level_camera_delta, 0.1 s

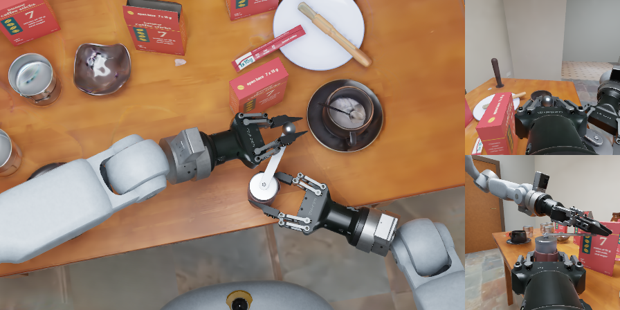R 47 1188 201, -92 11 38, 38 0 92, 52. L 114 1130 298, 89 32 32, 34 0 -94, 23. Camera 1273, 0 98 21, 100 0 0

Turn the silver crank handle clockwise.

R500500500500500500459 L513497492500501499497
